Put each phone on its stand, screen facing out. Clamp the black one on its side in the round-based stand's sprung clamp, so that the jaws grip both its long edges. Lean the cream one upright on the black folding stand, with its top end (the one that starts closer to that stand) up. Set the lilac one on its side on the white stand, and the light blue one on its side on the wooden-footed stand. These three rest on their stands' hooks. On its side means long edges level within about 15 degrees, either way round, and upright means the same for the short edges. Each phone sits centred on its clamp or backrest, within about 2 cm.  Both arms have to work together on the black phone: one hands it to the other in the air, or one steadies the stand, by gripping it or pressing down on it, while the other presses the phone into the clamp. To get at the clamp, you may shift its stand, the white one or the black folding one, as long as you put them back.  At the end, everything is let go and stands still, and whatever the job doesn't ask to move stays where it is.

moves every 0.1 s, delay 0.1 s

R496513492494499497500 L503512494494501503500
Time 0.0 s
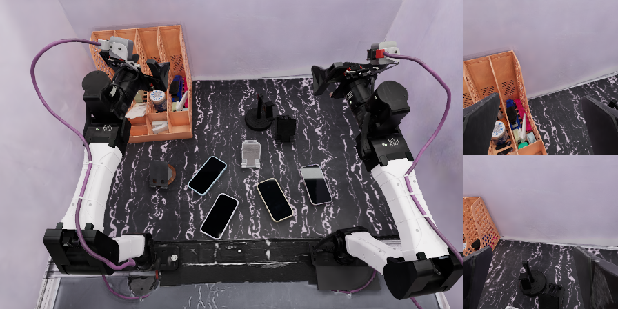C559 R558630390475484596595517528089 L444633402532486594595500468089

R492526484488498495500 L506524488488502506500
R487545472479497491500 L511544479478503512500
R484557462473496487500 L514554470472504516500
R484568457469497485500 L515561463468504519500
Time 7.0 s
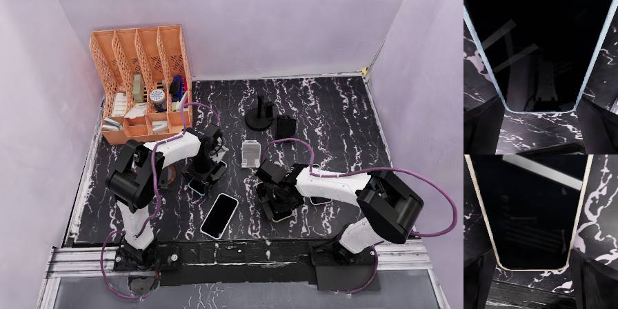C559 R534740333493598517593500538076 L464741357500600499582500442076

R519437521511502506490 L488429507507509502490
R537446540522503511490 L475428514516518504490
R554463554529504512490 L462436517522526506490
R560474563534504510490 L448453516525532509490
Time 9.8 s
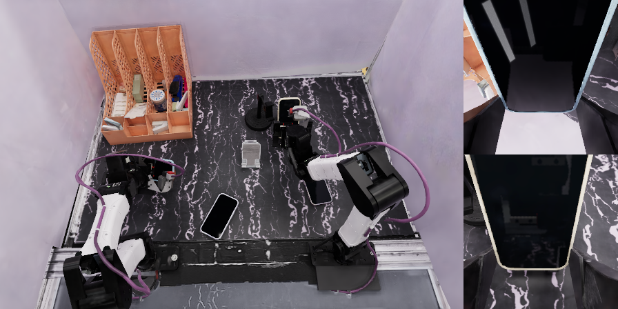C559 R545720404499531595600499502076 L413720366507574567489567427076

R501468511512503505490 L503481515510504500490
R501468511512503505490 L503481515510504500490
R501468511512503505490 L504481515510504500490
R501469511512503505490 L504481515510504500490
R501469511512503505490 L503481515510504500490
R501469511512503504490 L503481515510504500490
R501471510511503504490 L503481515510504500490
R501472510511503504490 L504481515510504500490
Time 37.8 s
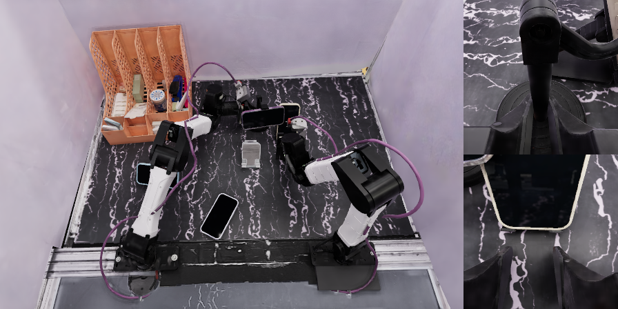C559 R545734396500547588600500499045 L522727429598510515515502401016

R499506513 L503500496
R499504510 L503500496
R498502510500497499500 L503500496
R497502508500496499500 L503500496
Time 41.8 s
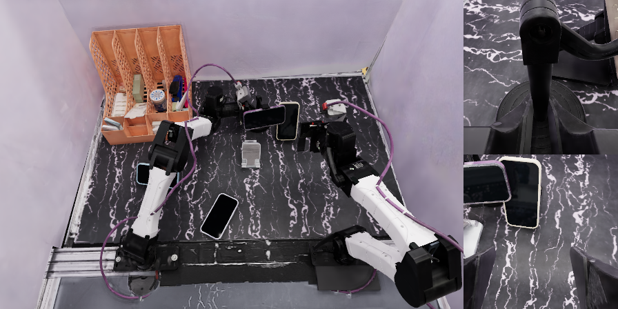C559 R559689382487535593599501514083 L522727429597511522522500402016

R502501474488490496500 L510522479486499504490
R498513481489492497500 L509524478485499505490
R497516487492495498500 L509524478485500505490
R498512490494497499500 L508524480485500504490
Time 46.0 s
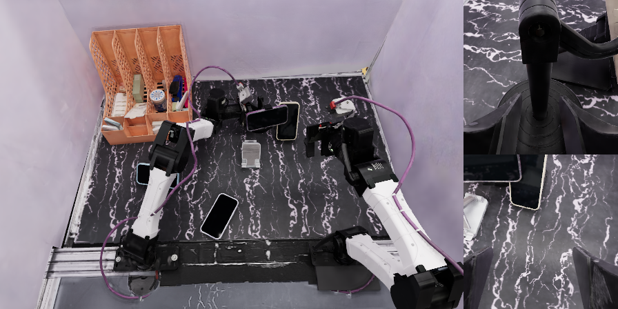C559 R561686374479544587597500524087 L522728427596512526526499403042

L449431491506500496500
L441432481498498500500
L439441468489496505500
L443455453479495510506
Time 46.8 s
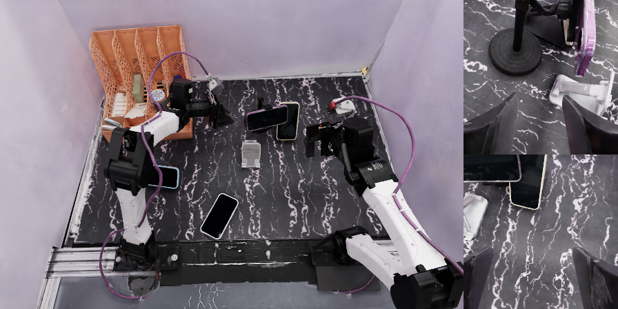C559 R561686374479544587597500524087 L493708408589534530539475411050

L461505415472486526506
L471508411478486527510
L481508410483487528506
L487509410486487529511
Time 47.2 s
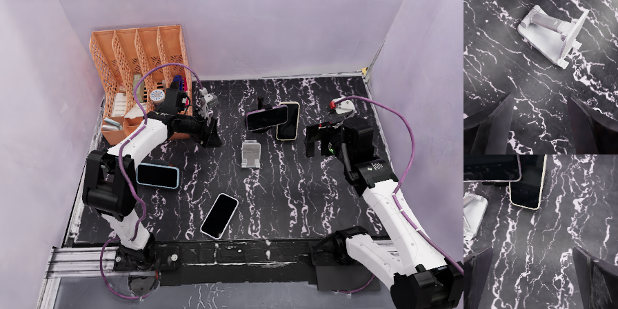C559 R561686374479544587597500524087 L482709383573562527557465426061

L487509415488485529507
L485510419490482529512
L483511421490480529507
L482511421491479529512
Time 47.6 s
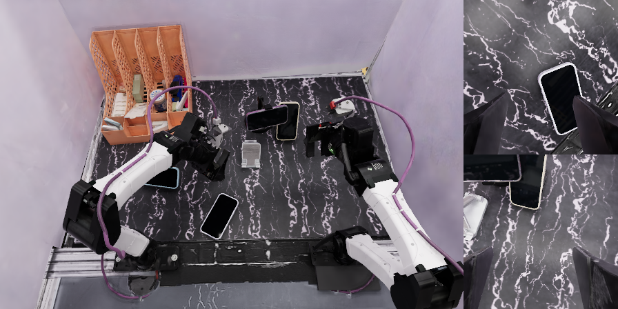C559 R561686374479544587597500524087 L482713354550584522570475433074

L481510423491478529507
L481514429493478528510
L481517435494478526505
L483522458497480519505
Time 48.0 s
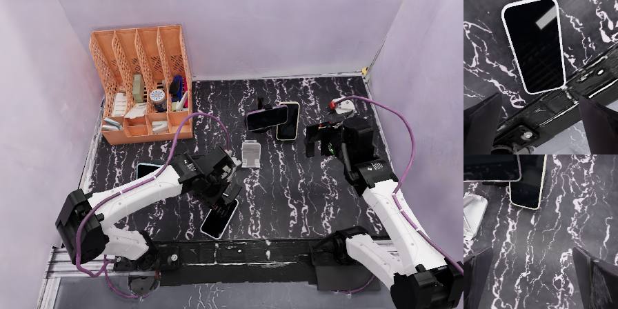C559 R561686374479544587597500524087 L481716328523596516580491441085

L486527479499483512500
L489528497501486506500
L495525504502490502500
L504514506503493498500
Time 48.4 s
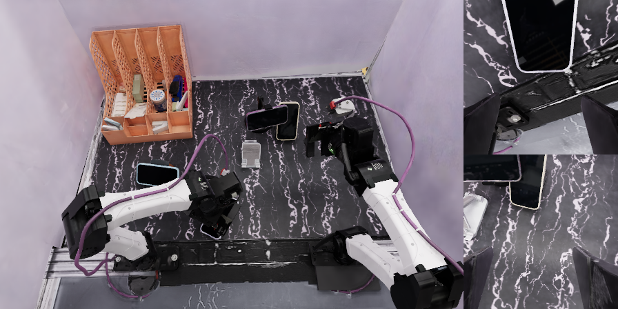C559 R561686374479544587597500524087 L476725318505599514586503450088

L507506507504495496500
L507500507504496496500
L505499506503497497500
L504498505503497497500
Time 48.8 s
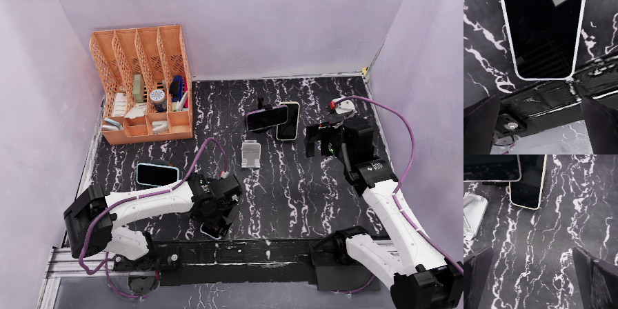C559 R561686374479544587597500524087 L476728318505599514587503451088

L504498505503497498500
L503498505502497498500
L503498505502497498500
L503498505502497498500
L503498504502497498500
L503498504502497498500
L503498504502497498500
L503498504502497498500
L503498504502498498500
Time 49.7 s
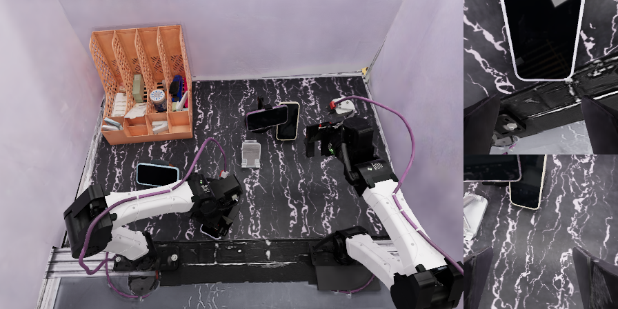C559 R561686374479544587597500524087 L477728318505599515588502452088

L503498504502498498500
L503498504502498498500
L503498504502498498500
L502498504502498498500
L502498504502498498500
L502498504502498498500
L502498504502498499500
L501498503502498499500
L501498503
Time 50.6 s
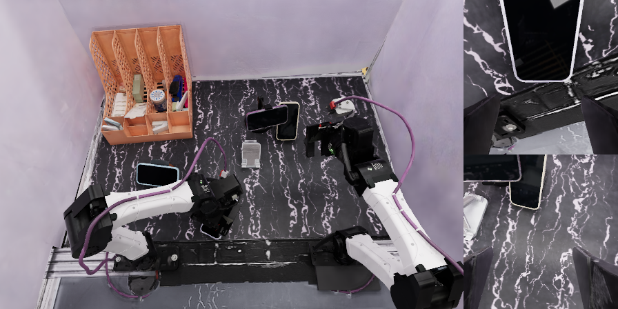C559 R561686374479544587597500524087 L477728319506599515588502452088

L501498503
L501498503
L503510504502498498500
L505519505502497497500
L505521505502497497500
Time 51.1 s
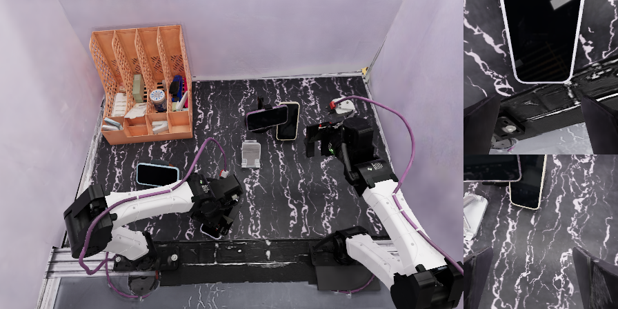C559 R561686374479544587597500524087 L477729319506599516588502453088

L506521505502497497500
L509518507502497496500
L508516507502497496500
L507515506502497497500
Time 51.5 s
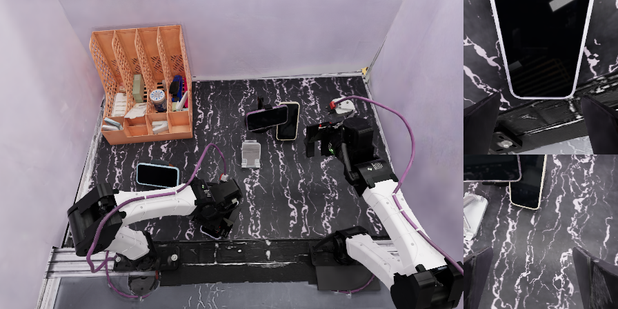C559 R561686374479544587597500524087 L477735319507598516589502454088

L506512505502497497500
L505510505502497497500
L503508504502498498500
L502508504
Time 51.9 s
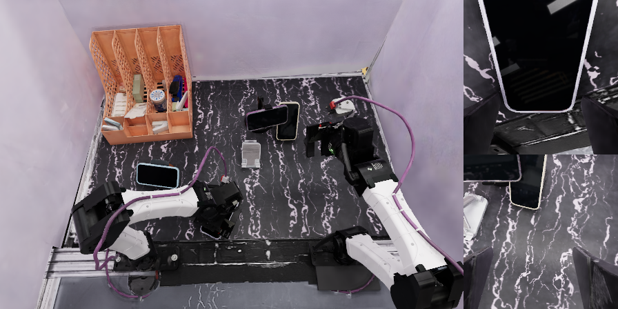C559 R561686374479544587597500524087 L478739319508598517589500454088

L502509504
L501509503
L501506503
L501506503
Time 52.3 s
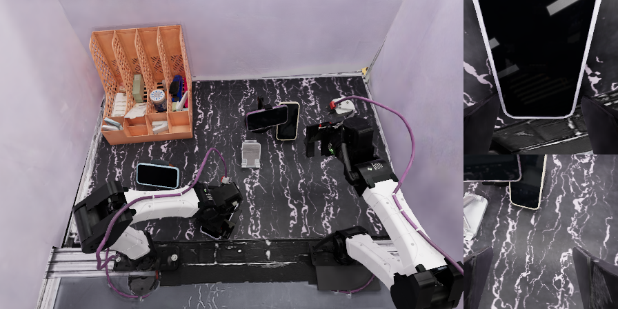C559 R561686374479544587597500524087 L479740320509598517589500455088

L501506503
L501506503
L501506503
L501506503
L501506503
L501506503
L501506503501498499460
L501506503501498499460
L500506502501498499460
L500506502501499500460
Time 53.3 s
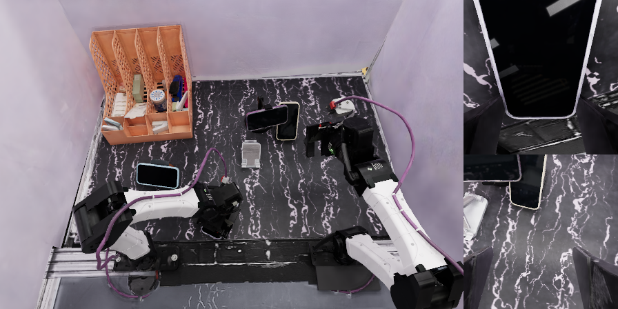C559 R561686374479544587597500524087 L479740320509598517589500455076

L500506503501499500460
L500506503501499500460
L500490503
L500474503
L502451509504501502490
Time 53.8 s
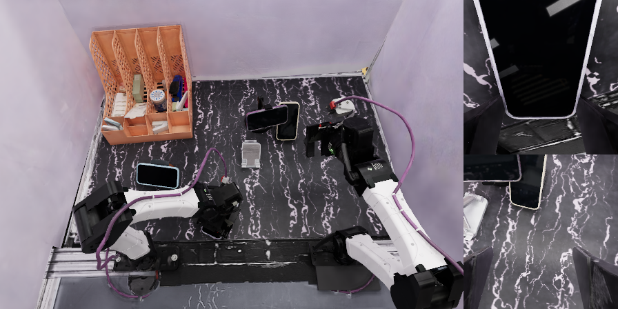C559 R561686374479544587597500524087 L479740320509598517589500455076

L506429517508504502490
L513431535518512505490
L512445546525519510490
L506464552529523518490
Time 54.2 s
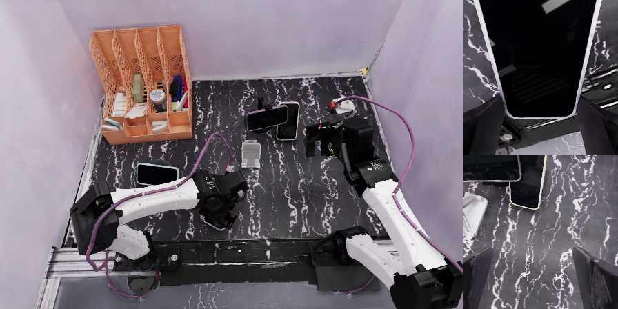C559 R561686374479544587597500524087 L483724325508597524587505452076

L505474555530525522490
L509474560532526522490
L514468564535527519490
L520463568537528517490
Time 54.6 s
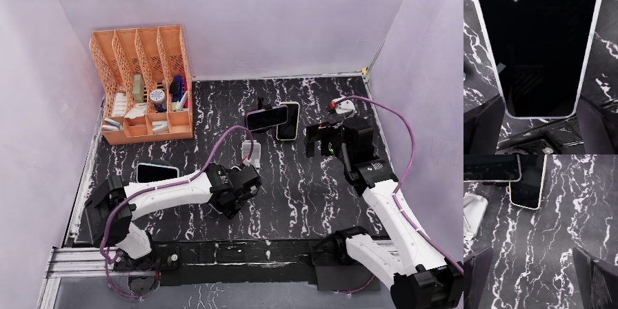C559 R561686374479544587597500524087 L483720338497589545570534437076

L524460569538528515490
L527458570538528515490
L528457570539528515490
L525459569539527516490
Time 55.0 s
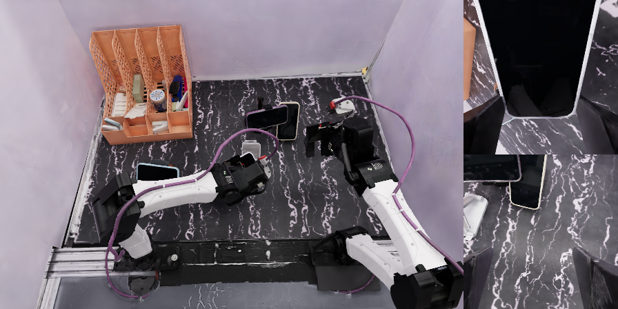C559 R561686374479544587597500524087 L489715354501573568542561433076

L521461570539525516490
L522462567538523514490
L524462564538522512490
L522473548531516506490
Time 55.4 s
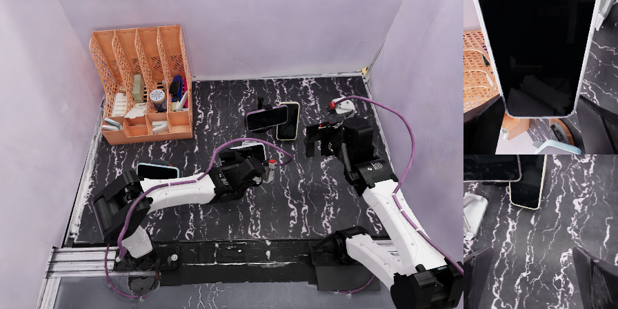C559 R561686374479544587597500524087 L492713371511555583510583445076

L519482534524510500490
L516488520517506495490
L513491514513503492490
L510486511510501491490
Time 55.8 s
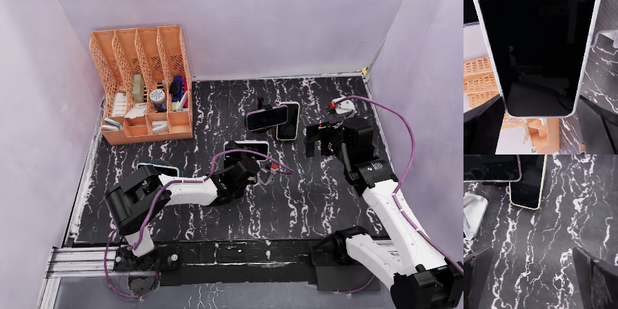C559 R561686374479544587597500524087 L495716379517543589495590457076

L509482510508500490490
L508478509507500490490
L507478508507500491490
L506479508506500491490
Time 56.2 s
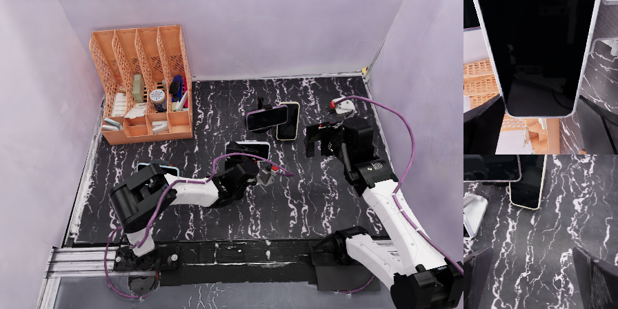C559 R561686374479544587597500524087 L496717379518541590495591460076

L505480508506500492490
L505481507506499492490
L505481507506499492490
L505481507506499491490
L505481507506499492490
L505481507506499492490
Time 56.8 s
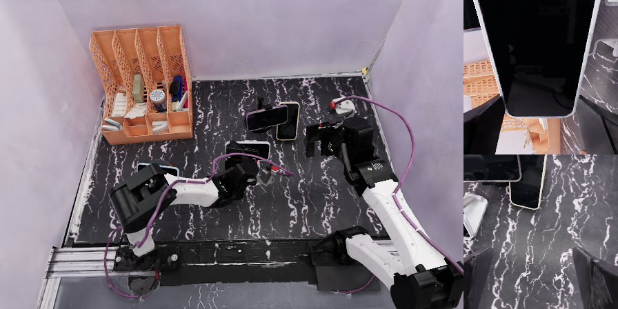C559 R561686374479544587597500524087 L496717379518540590495592460076

L505481507506499492490
L505482507506499492490
L505482507506499492490
L505482507506499492490
L504482507505499492490
L504482507505499492490
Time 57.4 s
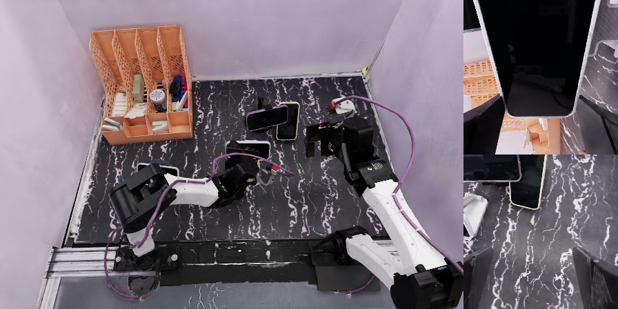C559 R561686374479544587597500524087 L496716380518540590496592461076

L504483506505499493490
L504483506505499493490
L504484506505499493490
L504484506505499493490
L504484506505499493490
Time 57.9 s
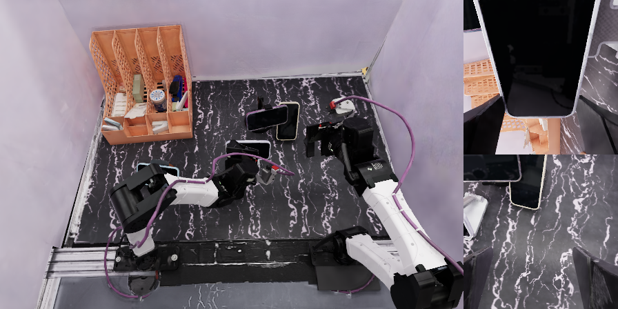C559 R561686374479544587597500524087 L496716380519539590497592461076

L503484506504499494490
L503485506504499494490
L503485506504499494490
L504493508505500494490
L505500511505501494490
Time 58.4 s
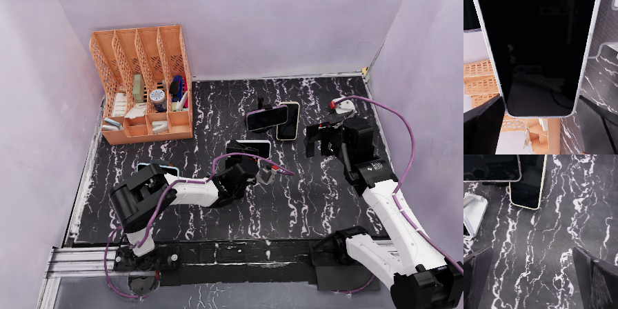C559 R561686374479544587597500524087 L497716380519539590497592461076

L505508512505502494490
L505513512505503495490
L507511508504503494490
L509507505505502493490
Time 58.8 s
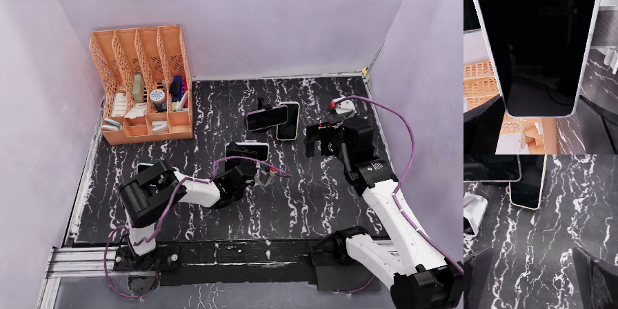C559 R561686374479544587597500524087 L496723382518539590495592461076

L510502503504502492490
L509502502504501492490
L506505500501502495490
L504509499499502498490
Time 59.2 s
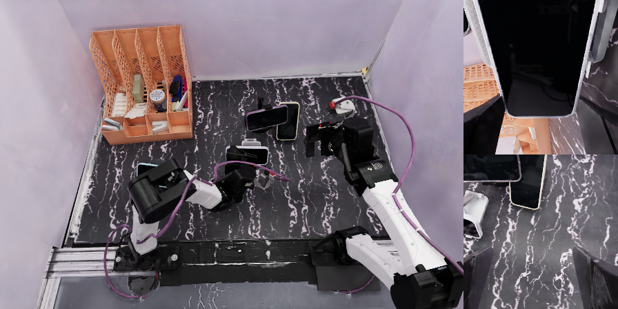C559 R561686374479544587597500524087 L496728382519538590495592462076

L503508499499502499514
L503508498499502499514
L502507498498502500514
L503504499
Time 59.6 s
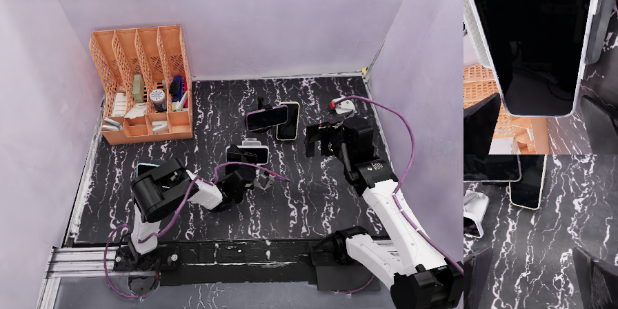C559 R561686374479544587597500524087 L496729382520538590495592462088

L504501499
L504502499
L504501499
L503497490
L503493480
L500483465
L497472454
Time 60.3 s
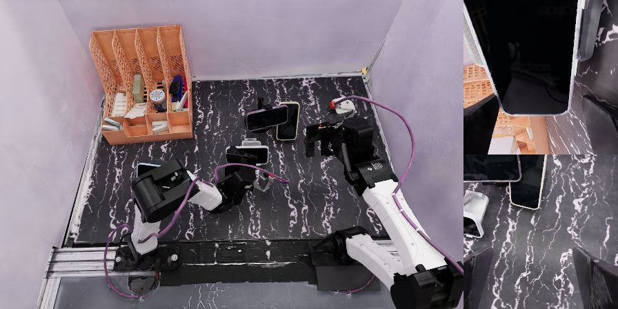C559 R561686374479544587597500524087 L496729380520539590494592461089

L488459454500500497500
L477451461500498497500
L473457472500496498500
L473468479499496500500
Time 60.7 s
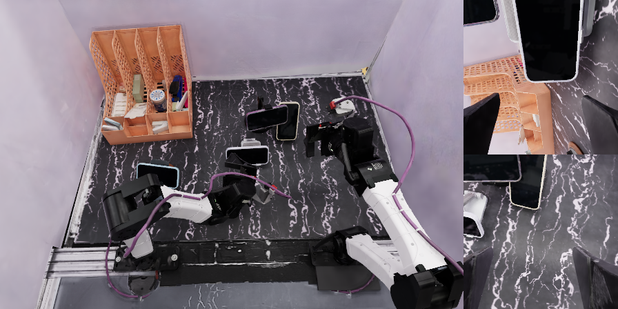C559 R561686374479544587597500524087 L495716366525538589495593462089

L481487486498497502500
L486501491498498504500
L491506494498498504500
L493504496
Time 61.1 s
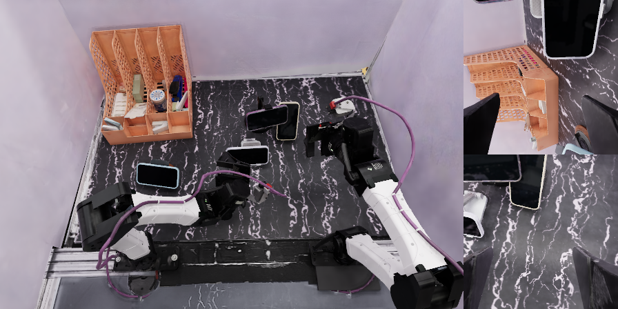C559 R561686374479544587597500524087 L491710363523538590496592462089

L496501497
L497500497
L498499498
L498499498
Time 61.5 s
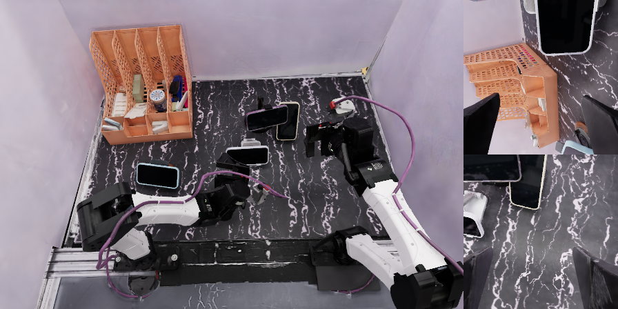C559 R561686374479544587597500524087 L490711363522539589494592461089

L498499498
L498499498
L498499498
L498499498
L498499498
L499499498
L499498499
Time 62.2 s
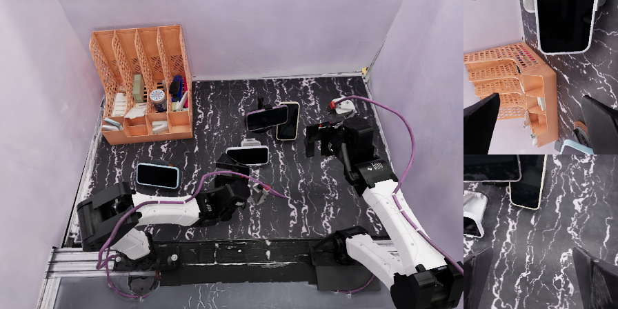C559 R561686374479544587597500524087 L489711362521539590495592461089

L499498499
L499498500
L500498500
L500498500
L500498500
L500498500
L500498500
L500498500
L500498500
hold
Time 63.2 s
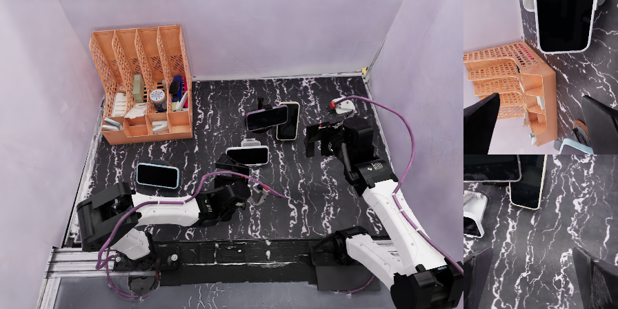C559 R561686374479544587597500524087 L489711362521539590495592461089

hold
hold
hold
hold
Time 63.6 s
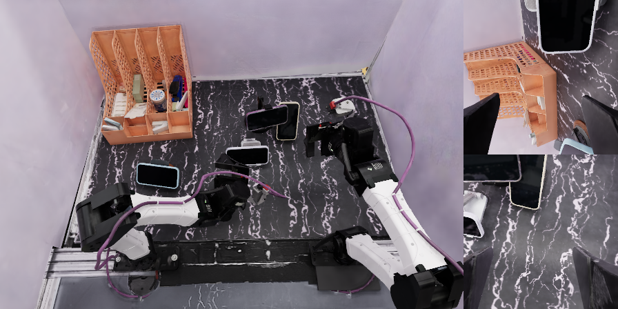C559 R561686374479544587597500524087 L489711362521539590496592461089

hold
hold
hold
hold
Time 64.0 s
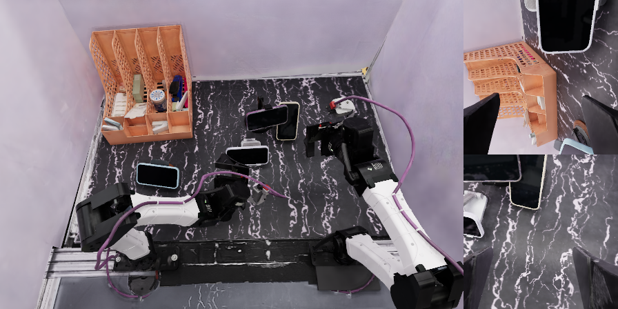C559 R561686374479544587597500524087 L489711362521539590496592461089

hold
hold
hold
hold
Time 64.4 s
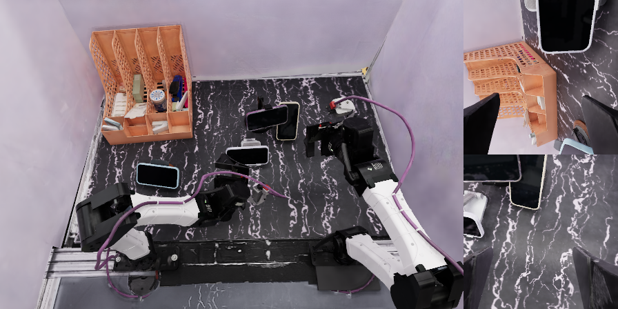C559 R561686374479544587597500524087 L489711362521539590496592461089

hold
hold
hold
hold
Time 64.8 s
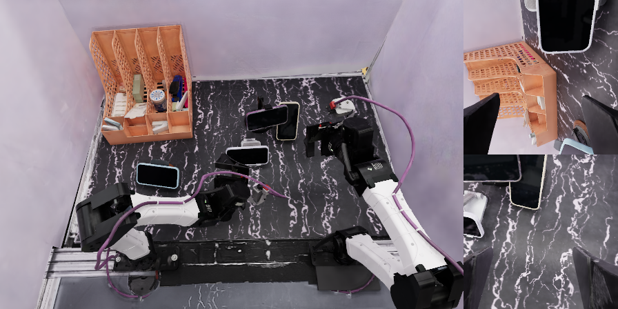C559 R561686374479544587597500524087 L489711362521539590496592461089

done
